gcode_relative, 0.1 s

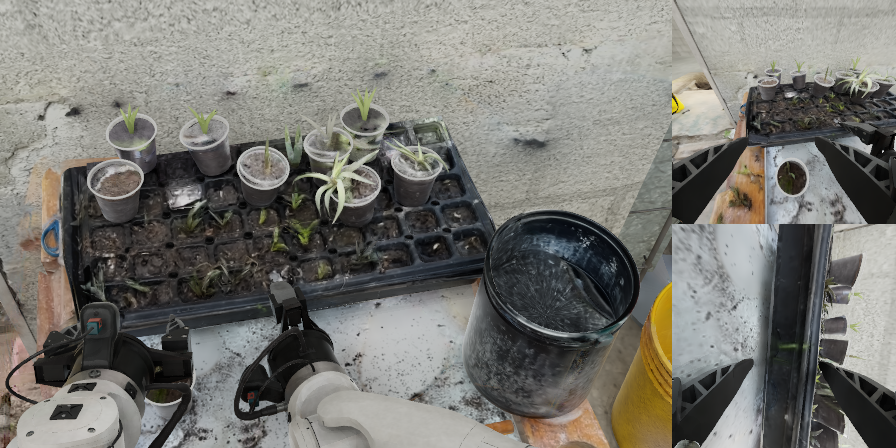R 563 -63 61, 91 15 -38, 37 6 93, 82. L 484 111 200, 84 -12 -53, -14 -99 0, 82. Camera -6 -8 951, 61 -13 -78, -18 -98 2

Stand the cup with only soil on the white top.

T1 G91 G1 X-15.0 Y-2.0 Z15.9 A0.0 B0.0 C0.0 S82.3
T2 G91 G1 X0.0 Y0.0 Z0.0 A0.0 B0.0 C0.0 S82.4
